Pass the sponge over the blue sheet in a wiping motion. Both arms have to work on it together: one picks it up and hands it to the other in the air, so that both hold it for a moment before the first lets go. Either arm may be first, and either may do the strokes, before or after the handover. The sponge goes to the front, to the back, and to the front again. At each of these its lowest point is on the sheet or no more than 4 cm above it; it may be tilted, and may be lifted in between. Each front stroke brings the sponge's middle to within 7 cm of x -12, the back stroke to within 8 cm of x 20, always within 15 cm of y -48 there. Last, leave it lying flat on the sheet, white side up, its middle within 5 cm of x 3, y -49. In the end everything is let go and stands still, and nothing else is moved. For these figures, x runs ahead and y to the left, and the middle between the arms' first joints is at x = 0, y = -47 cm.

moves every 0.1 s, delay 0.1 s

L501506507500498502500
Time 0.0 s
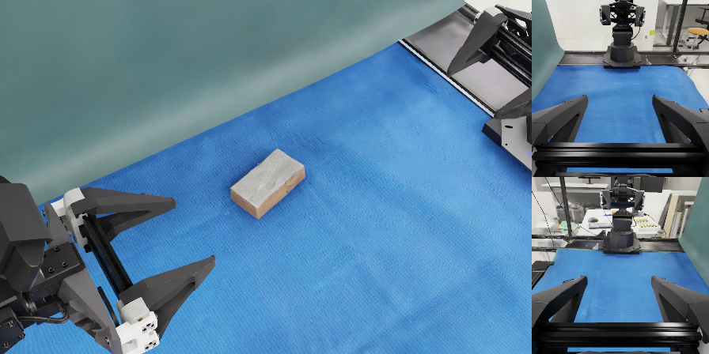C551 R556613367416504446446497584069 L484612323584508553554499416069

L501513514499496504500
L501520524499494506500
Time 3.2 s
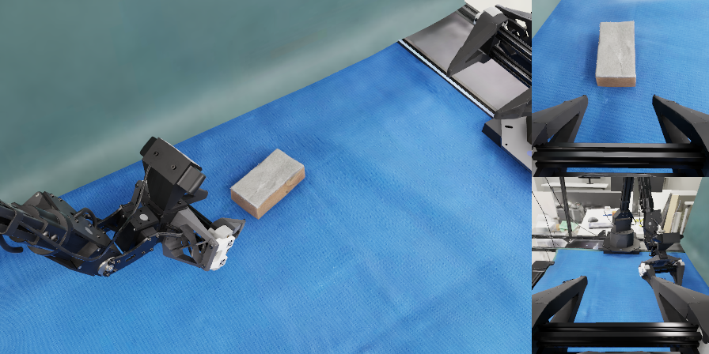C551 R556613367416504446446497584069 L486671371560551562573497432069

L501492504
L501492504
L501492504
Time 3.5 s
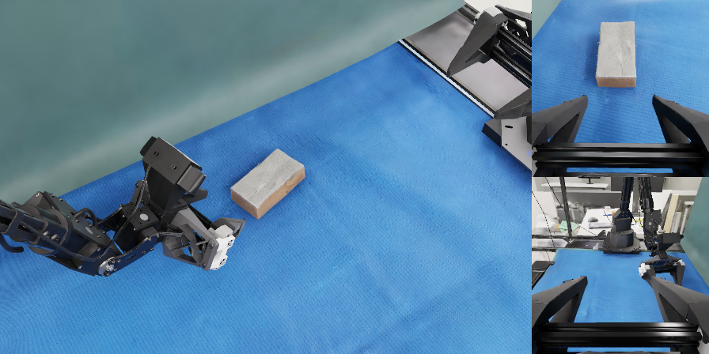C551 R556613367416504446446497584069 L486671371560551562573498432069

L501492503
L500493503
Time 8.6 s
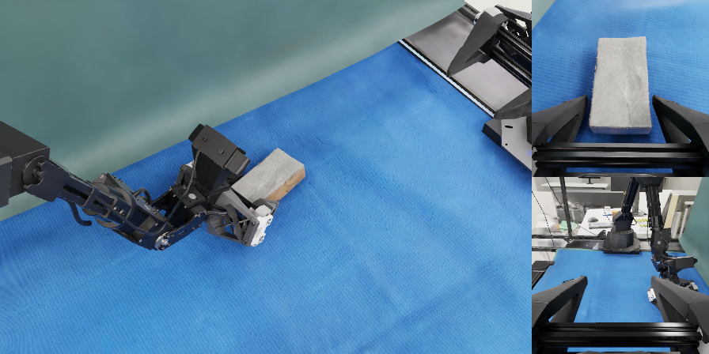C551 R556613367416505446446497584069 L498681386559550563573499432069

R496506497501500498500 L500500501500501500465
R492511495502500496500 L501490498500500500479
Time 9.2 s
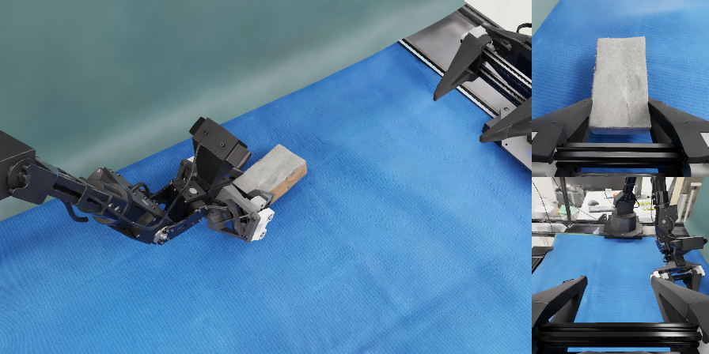C551 R553622364417515446445498584069 L499676385560550562572499431048

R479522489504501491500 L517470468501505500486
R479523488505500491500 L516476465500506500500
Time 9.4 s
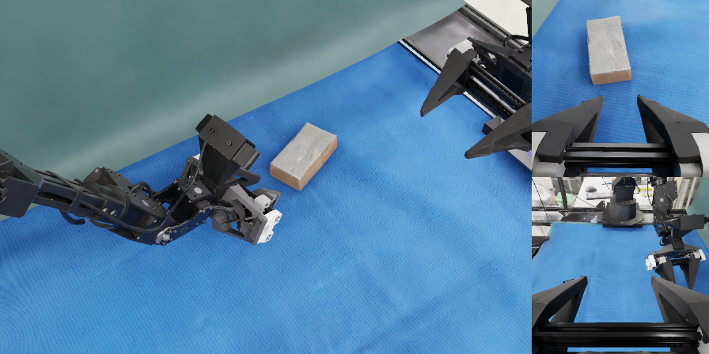C551 R550627363418523447445499584069 L502671380562550560570499429036

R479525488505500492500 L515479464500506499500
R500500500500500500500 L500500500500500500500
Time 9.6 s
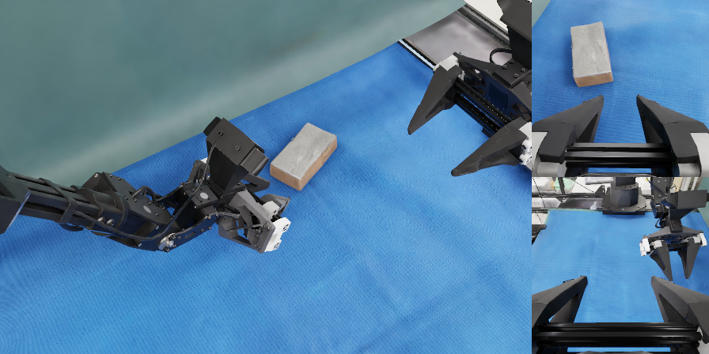C551 R547633361420530448445499583069 L505667374564550558567499426035

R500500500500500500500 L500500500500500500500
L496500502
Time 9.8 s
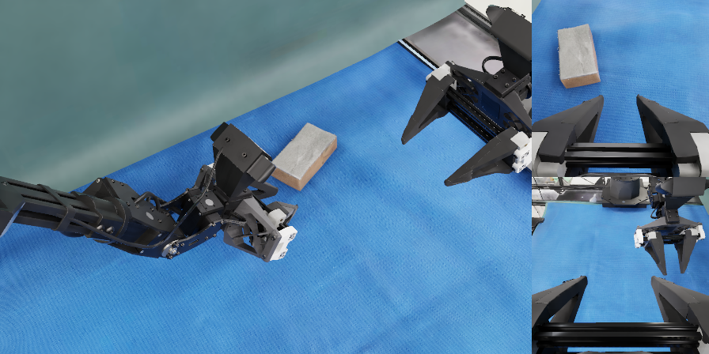C551 R546634360421531448445499583069 L507667372565550557566499425035

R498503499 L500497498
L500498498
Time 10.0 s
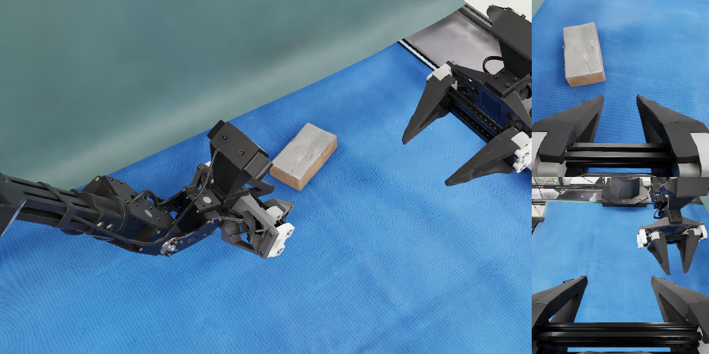C551 R546635360421532448445499583069 L506667373565550557567499426035

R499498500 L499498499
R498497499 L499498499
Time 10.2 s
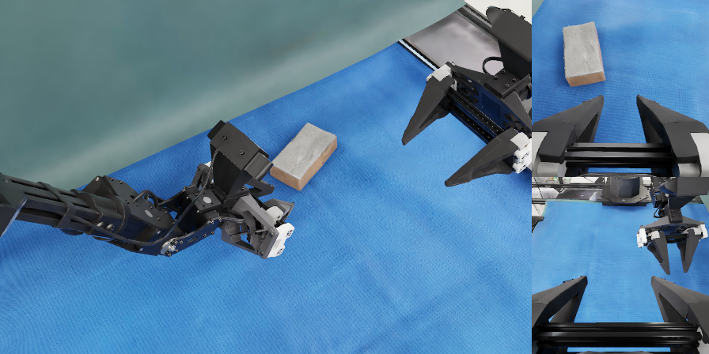C551 R546635360421533448445499583069 L506667373565550557567499426035

R498496500 L494497503501496500534
R499497500 L489496506501492499534
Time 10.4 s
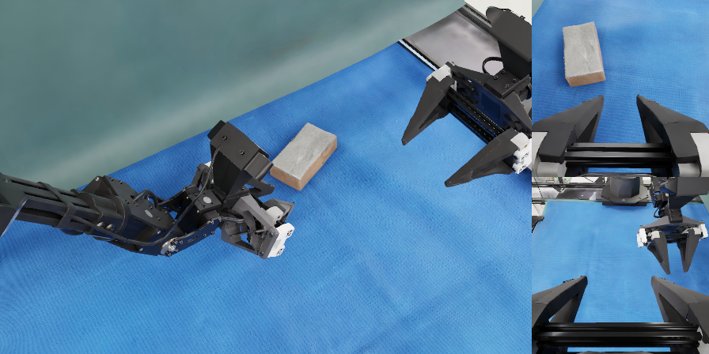C551 R546635360421533448445499583069 L506667373564550558567499426041

R499497500 L485495511501488499520
R499497500 L482495514500486499500
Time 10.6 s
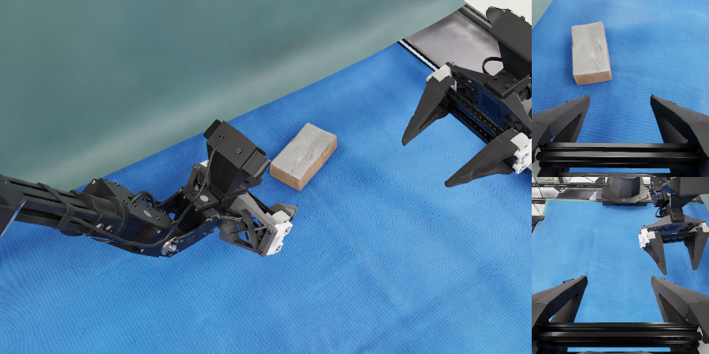C551 R546635360421533448444499583069 L504667375561550561571500430066

R499497500 L487496511500490499500
R499497500 L494500510499493499500
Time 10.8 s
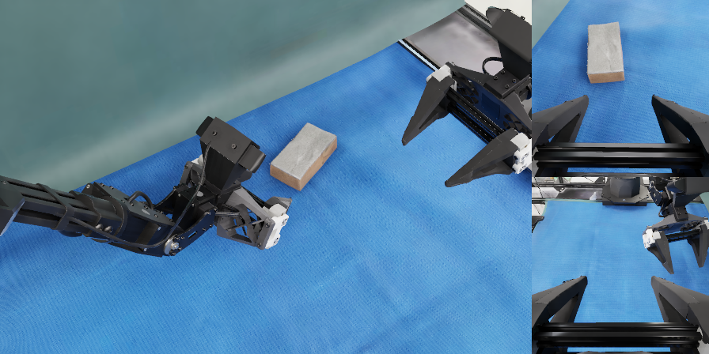C551 R546635360421533448445499583069 L501667377556550566576500435068

R499498500 L499502511500495499500
R499498500 L501503513500496499500
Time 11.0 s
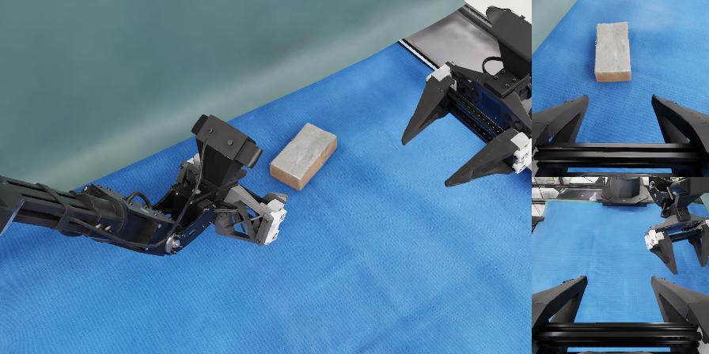C551 R546635360421532448445499583069 L500666379554550568579499439068

L503506511
L504506510
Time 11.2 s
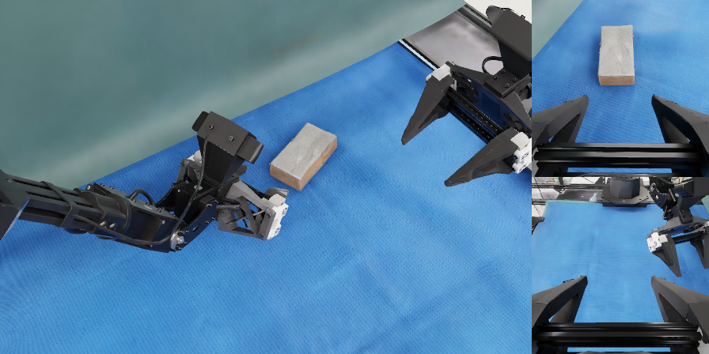C551 R546634360421532448445499583069 L500667380553550569580498440068

L504507508
L504507508
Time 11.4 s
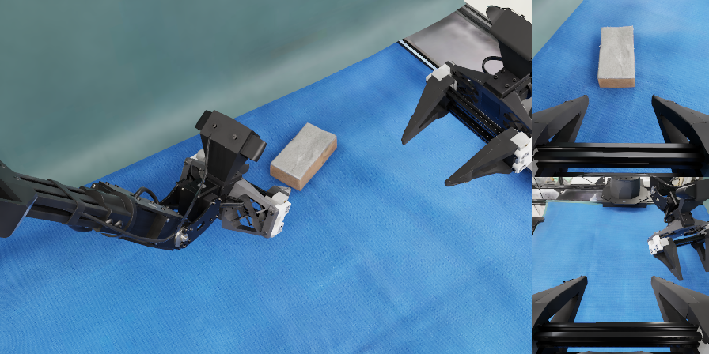C551 R546634360421532448444499583069 L501668381552550569580498441068

L504506509
L503505508
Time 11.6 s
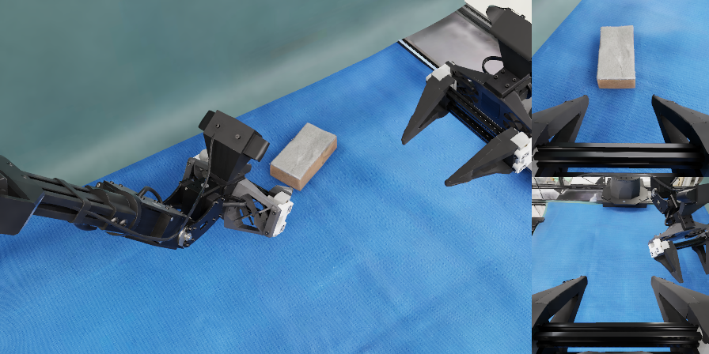C551 R546634360421532448444499583069 L502669382552550569580498441068

L501503506
L500502504
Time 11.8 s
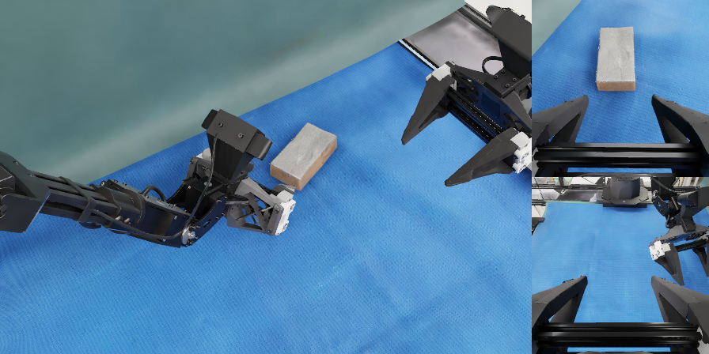C551 R546634360421532448444499583069 L503669383553550569580498441068

L499503503
L499502503
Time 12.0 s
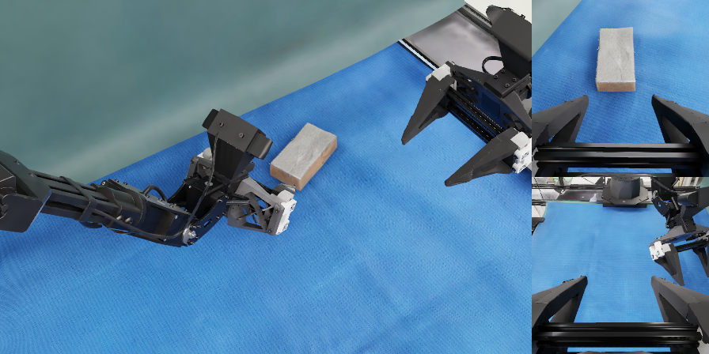C551 R546634360421532448444499583069 L503669383553550569580498440068

L499502503
L499501503
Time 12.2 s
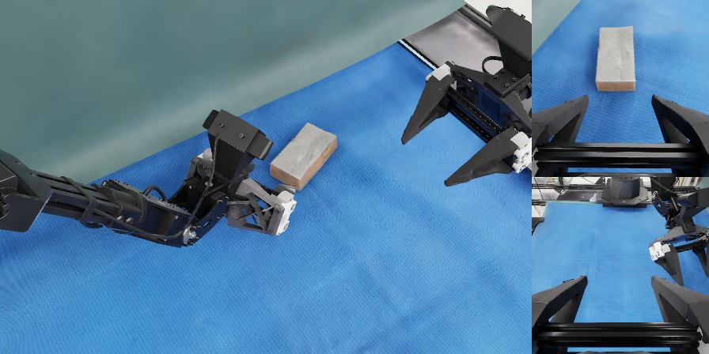C551 R546634360421532448445499583069 L503669383553550569580498440068

L499500502
hold
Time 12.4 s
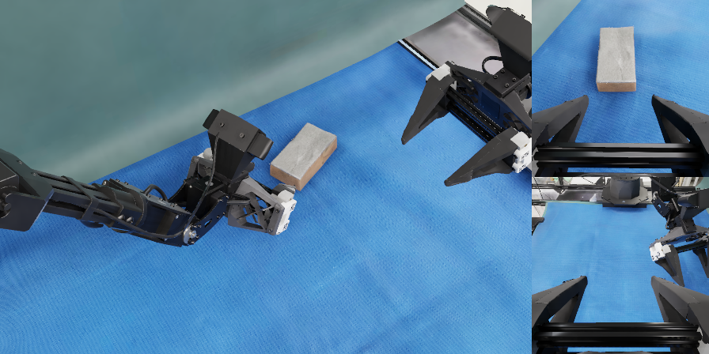C551 R546634360421532448445499583069 L503669384552550569580498441068

hold
hold
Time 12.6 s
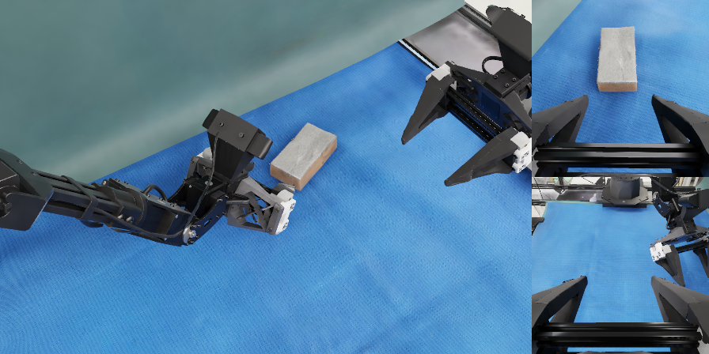C551 R546634360421532448445499583069 L503669384552550569580498441068

hold
L503505507
L506510513
L508513518
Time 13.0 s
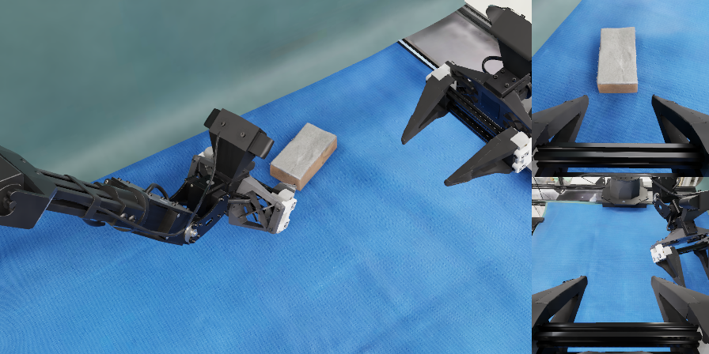C551 R546634360421532448445499583069 L503671385552550569580499440068

L509514518
L510510515
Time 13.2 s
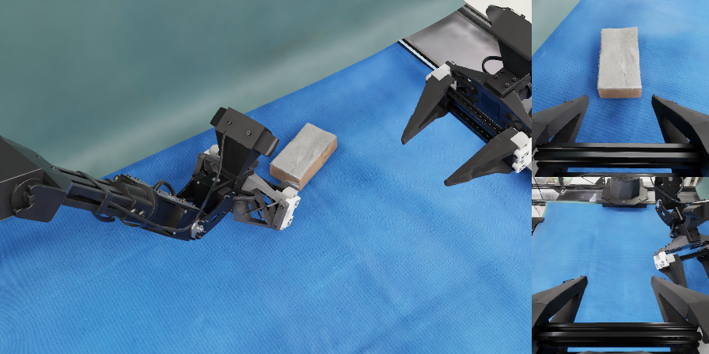C551 R546634360421532448445499583069 L505673388552550569580499440068

L509508512
L508506510
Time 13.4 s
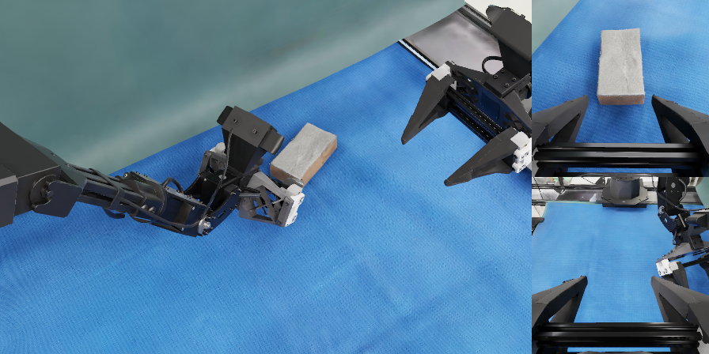C551 R546634360421532448445499583069 L506675391552550569580499440068

L507507509
L507506510
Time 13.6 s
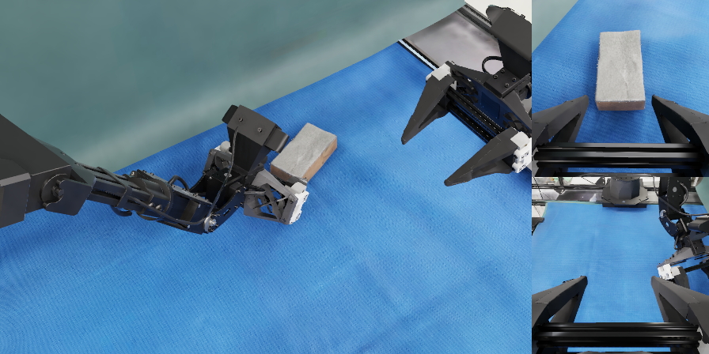C551 R546634360421532448445499583069 L508676393552550569580499440068

L507506510
L506503507
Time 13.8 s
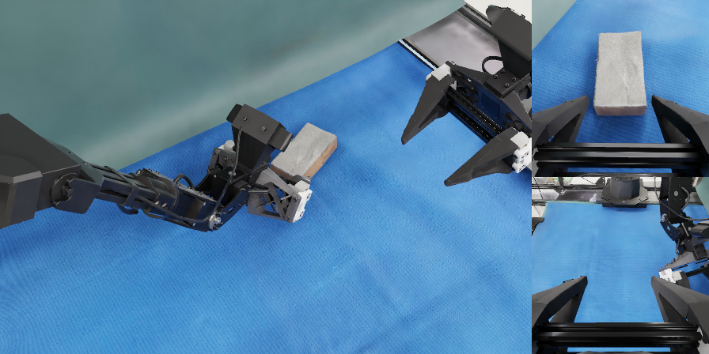C551 R546634360421532448445499583069 L509678395552550569580499440068

L505503506
L504503506
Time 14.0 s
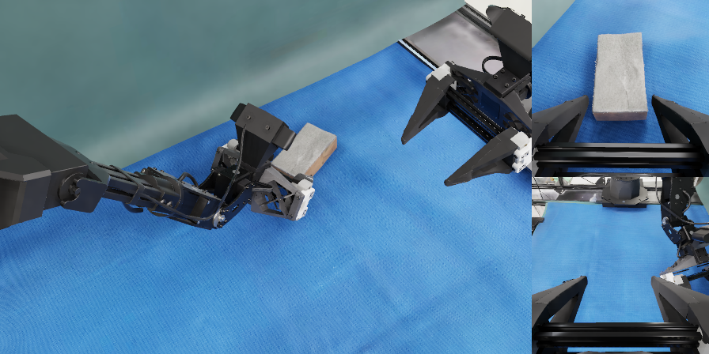C551 R546634360421532448445499583069 L510679396552550569580499440068

L504503506
L503502505
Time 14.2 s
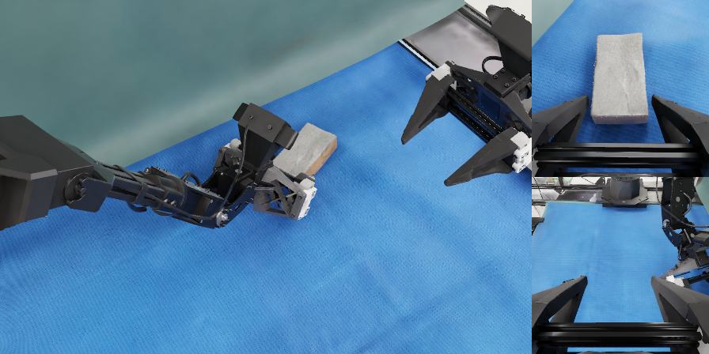C551 R546634360421532448445499583069 L511680397552550569580499440068

L504501505
L504501506
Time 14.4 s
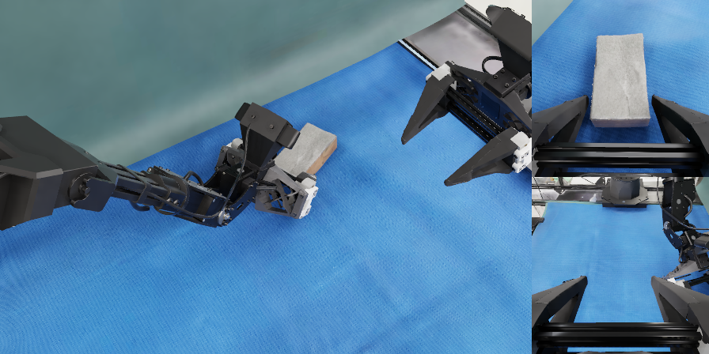C551 R546634360421532448445499583069 L511680398552550569580499440068

L504502505
L502501503
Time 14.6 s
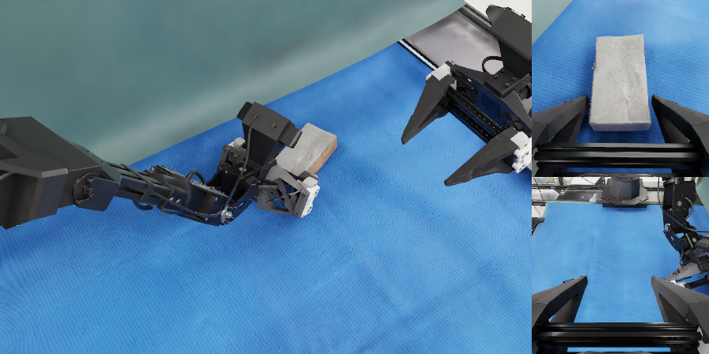C551 R546634360421532448445499583069 L512681399552550569580499440068

L501499502
L501497501
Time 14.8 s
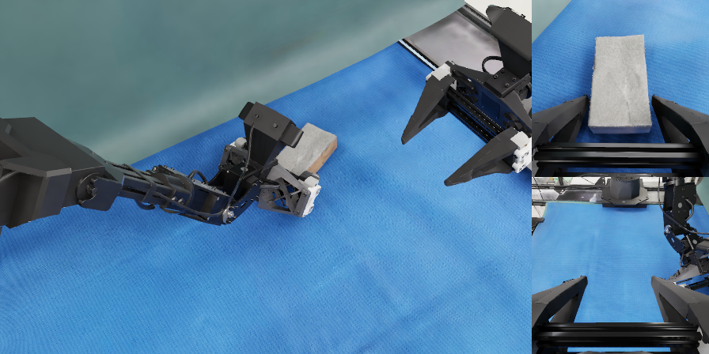C551 R546634360421532448445499583069 L513681399552550569580499440068

L501497500
L500498501
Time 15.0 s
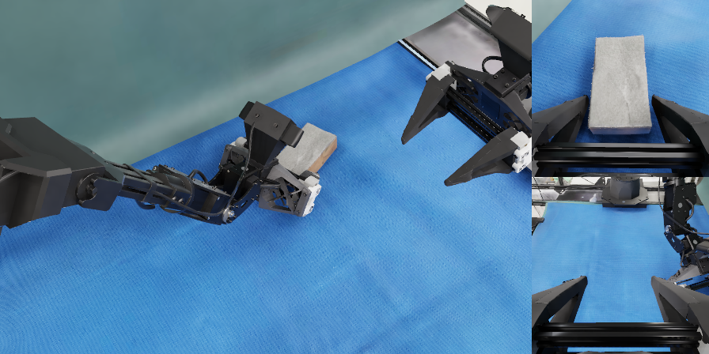C551 R546634360421532448445499583069 L513681399552550569580499440068

L501498500
L500497501
L501498500
L500498500
L500497500
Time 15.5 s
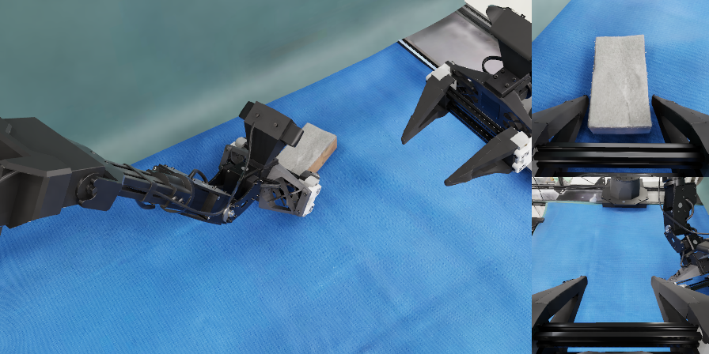C551 R546634360421532448445499583069 L513681399552550569580499440068

hold
hold
L501498500
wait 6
L501498500
hold
hold
hold
hold
hold
L500499500501500500467
L500499500501500500467
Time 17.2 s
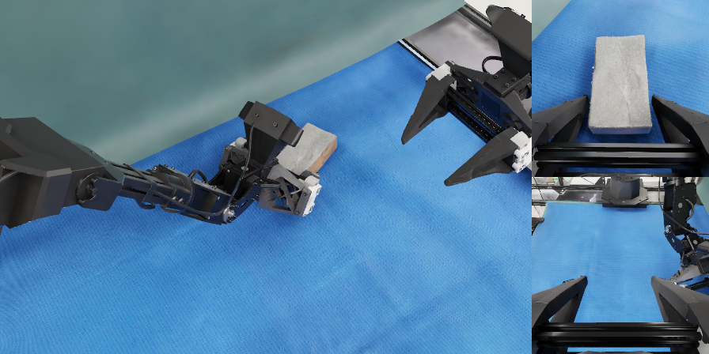C551 R546634360421532448445499583069 L513681399552550569580498441061

L500499500501500500479
L500500499500500501489
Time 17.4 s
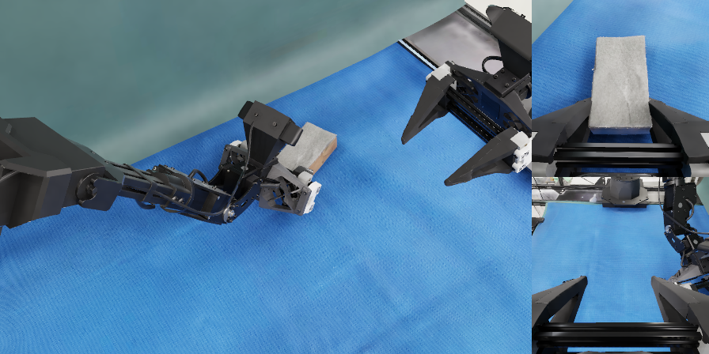C551 R546634360421532448445499583069 L513681399552550570581498441046

L500501499500500501489
L501500499500501501489
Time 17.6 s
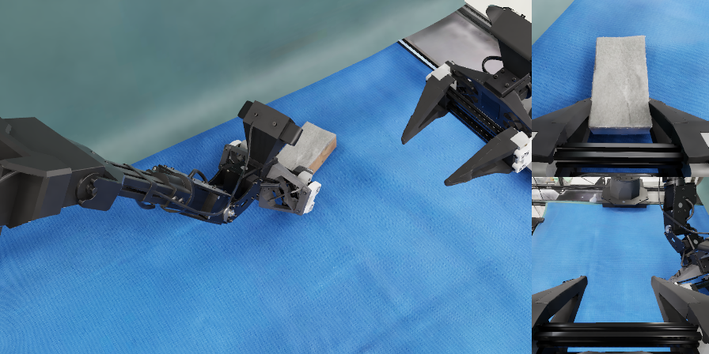C551 R546634360421532448445499583069 L512681400552550570581498441046

L501501498
hold
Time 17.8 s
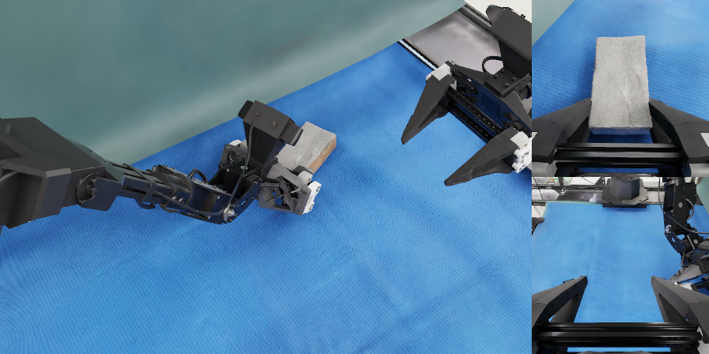C551 R546634360421532448445499583069 L512681399552550570581499441046

R499502499 L501492497
R498502498500500499500 L501484495
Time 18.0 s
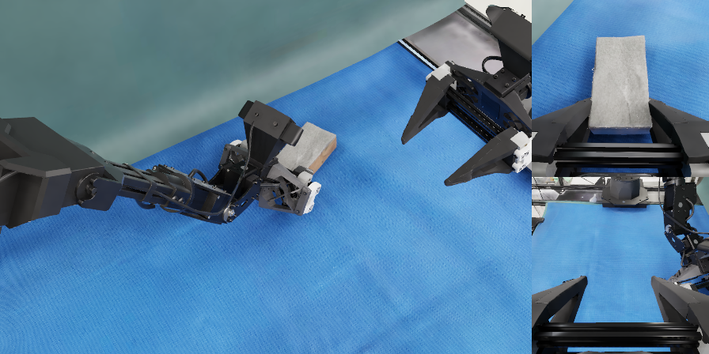C551 R546634360421532448445499583069 L512681399552550570581499441046

R497506498 L502477487500502500490
R496507498502500497500 L504476478499504500490
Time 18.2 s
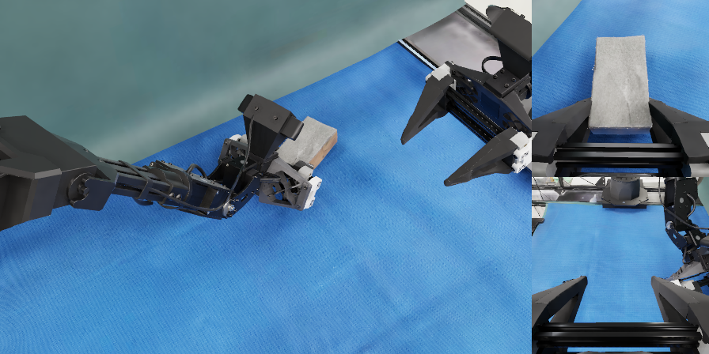C551 R546634360421532448445499583069 L512677399552549570581499441046

R495508497502500497500 L507477471500506500490
R494509497502501497500 L506481467499506500490
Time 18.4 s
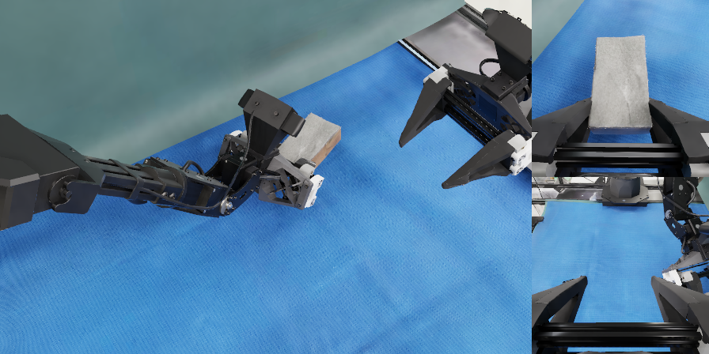C551 R545635359421533448444499583069 L513672395554549569579499438046

R493511496502501496500 L505486464499506501490
R493512496502500496500 L505490463498506501490
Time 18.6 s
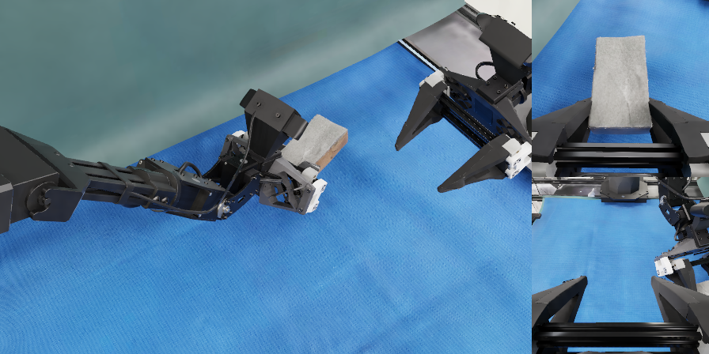C551 R544637359421535449445499584069 L515667390557548567576499436046

R493514495503500496500 L504493461498507501490
R492516494503500495500 L503494461499507501490
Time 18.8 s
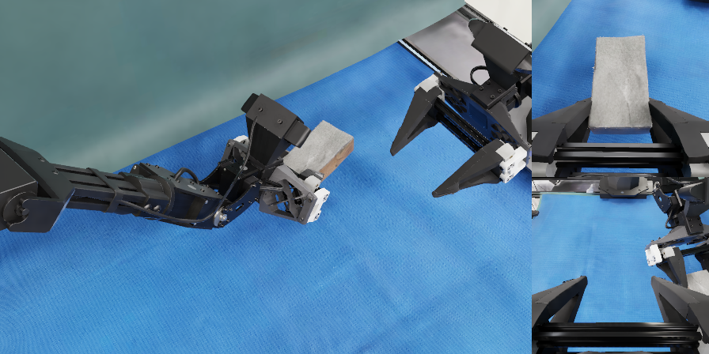C551 R543639358422537449445500584069 L516665384559549564574499433046

R491515494503500495500 L503497460499507501490
R492516494503500495500 L502499460499507501490
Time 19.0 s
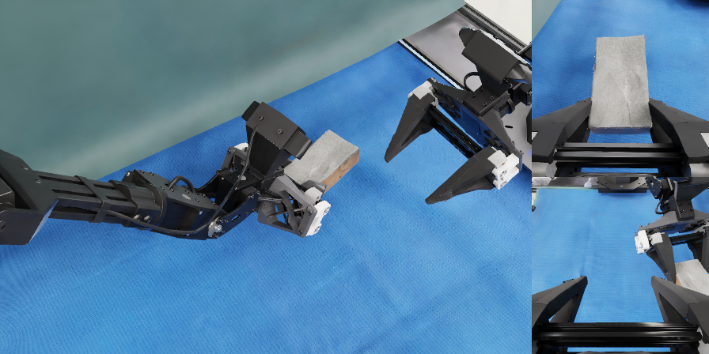C551 R541641358423540450446500584069 L516663377562549562571500429046

R493515495503500496500 L501500460499507500490
R494515496503500496500 L500502460498507500490
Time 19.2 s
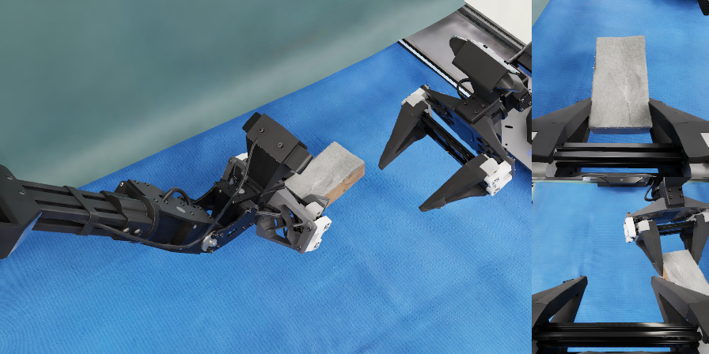C551 R540644357424543451446500584069 L517661370564548559568500426046

R495513495503499496500 L500504460498507501490
R495511496502499497500 L500505460498507501490
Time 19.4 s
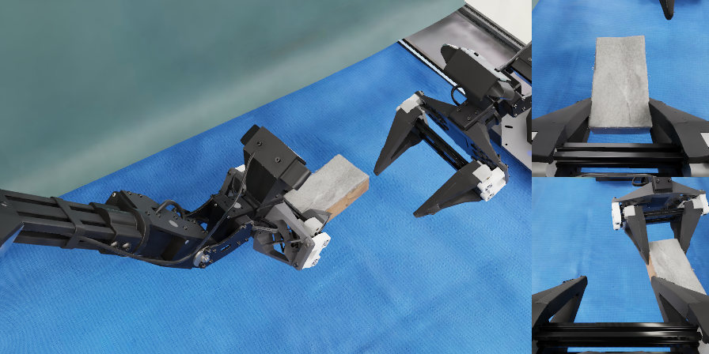C551 R538646356425545452446500584069 L517660364567548556565500424046

R497508497 L499507472498505501490
R497506499501500498500 L498507477498504501490
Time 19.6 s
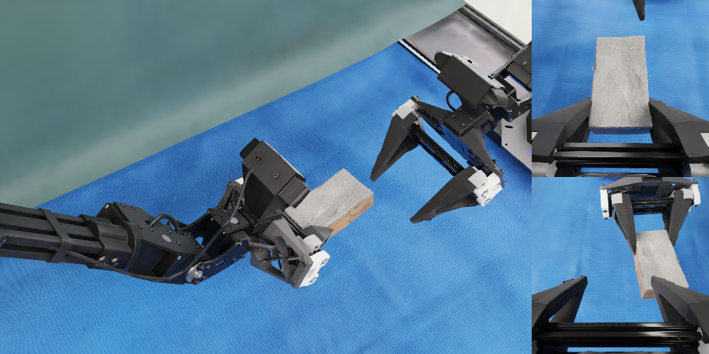C551 R538647355426547452445500584069 L517659358570548553561499421046

R497505499 L497508478499504502490
R498505500 L497508478498503502490
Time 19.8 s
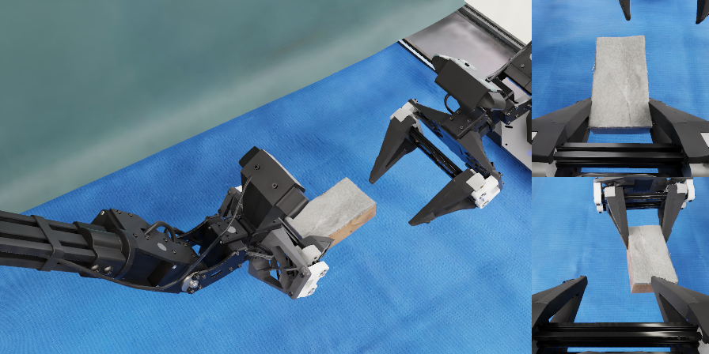C551 R537648355426547452445500584069 L517659354571548552559499420046

R499506500 L499508480498503501490
R498504500501501499500 L498509483499503501490
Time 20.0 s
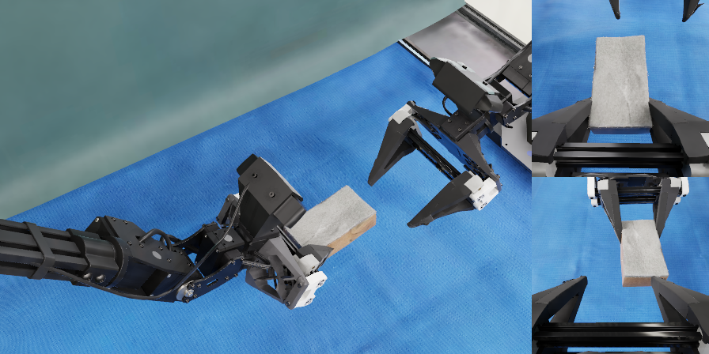C551 R537649355427548452445500584069 L517659351572548550558499418046

R499503500 L497510487499502502490
R499504500 L497510488498502502490
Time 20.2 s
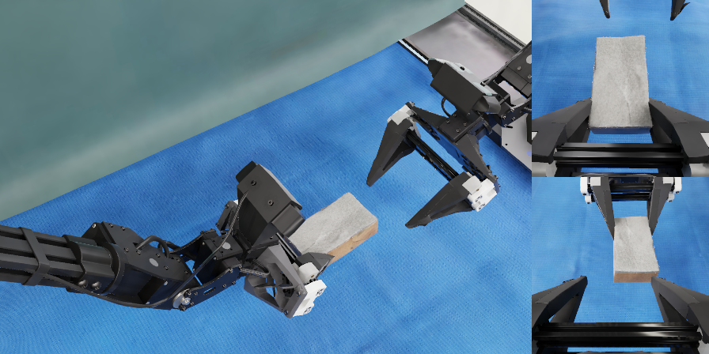C551 R537649355426548453446501584069 L517658349573548549557499418046

R500504499 L497510488498502502490
R500503499 L497510489498502502490
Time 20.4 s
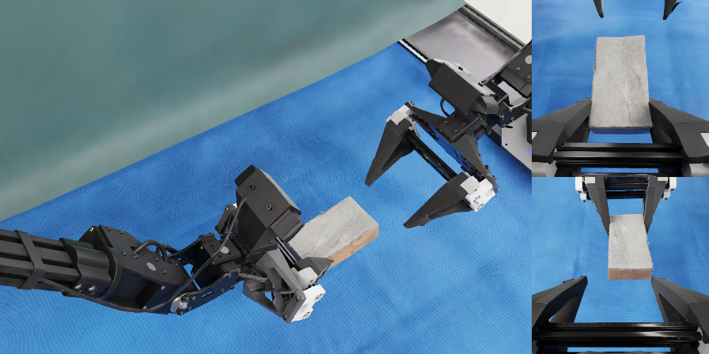C551 R536649355426549453447501585069 L517658347573548549556499417046

R500502499 L498510488498502502490
R500502499 L498510491
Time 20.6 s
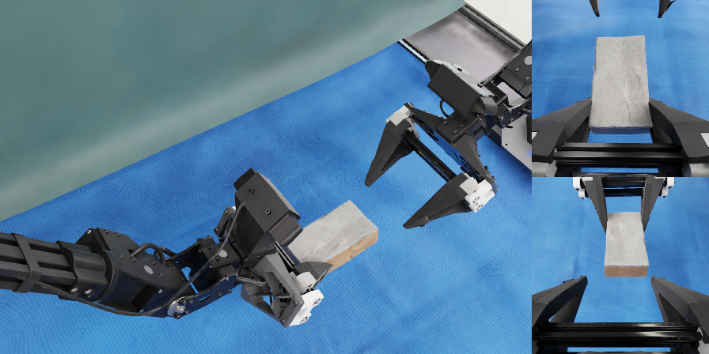C551 R536650355426549453447501585069 L516658346574548548555500416046

R501502499 L498510494
R501501499 L497510496
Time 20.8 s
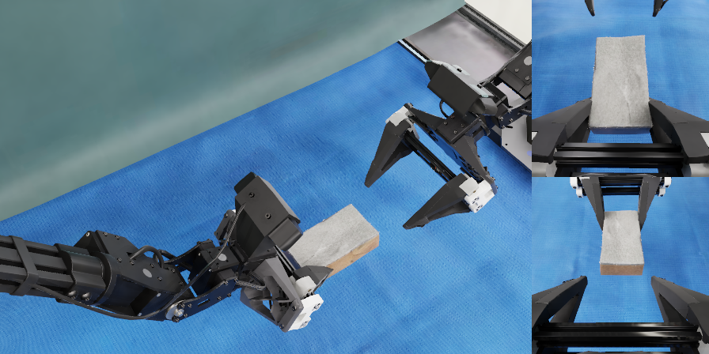C551 R536650355426549453447501585069 L517658345574548547554500416046

L497510497
L498510497
L498510498
L499509498
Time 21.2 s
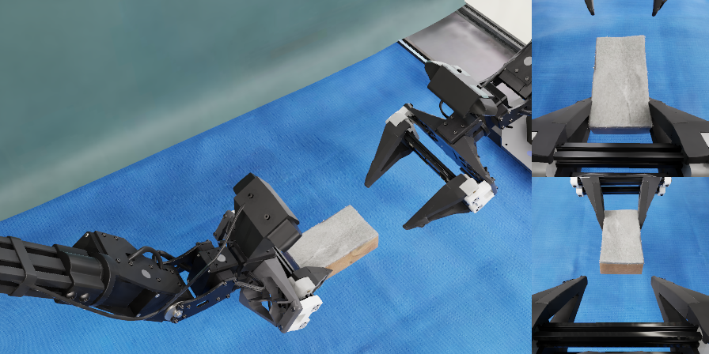C551 R536650355426549453447500585069 L516658344574548547554499416046

L498509498
L499507499
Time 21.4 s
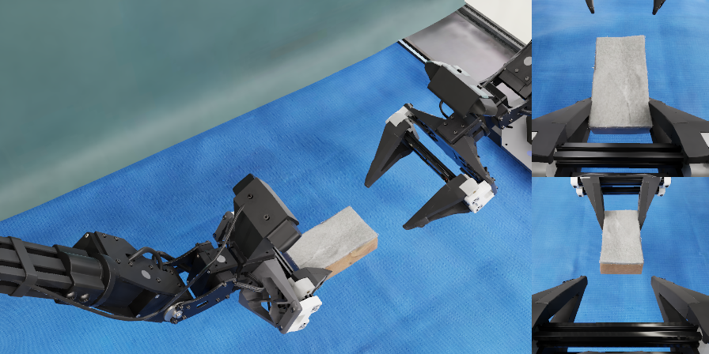C551 R536650355426549453447500585069 L516659344574549547554499416046

L500505499
L500503499
